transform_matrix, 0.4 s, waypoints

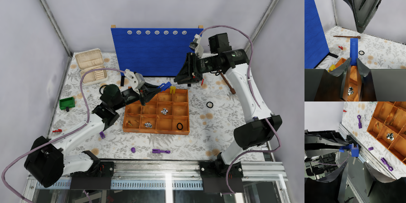R 296 -83 339, 16 84 -52, 23 -54 -81, 30. L 268 2 313, 43 -90 10, -90 -43 1, 11. Camera -176 25 981, 50 0 -87, 0 -100 0
right matrix: 0.960 0.233 0.157 0.296 -0.007 -0.541 0.841 -0.083 0.281 -0.808 -0.517 0.339; gripper: 0.030
left matrix: -0.038 -0.904 0.425 0.268 0.095 -0.427 -0.899 0.002 0.995 0.006 0.102 0.313; gripper: 0.011

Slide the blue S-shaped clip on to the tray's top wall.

right matrix: 0.963 0.240 0.127 0.291 0.026 -0.548 0.836 -0.070 0.270 -0.802 -0.534 0.331; gripper: 0.029
left gripper: 0.000
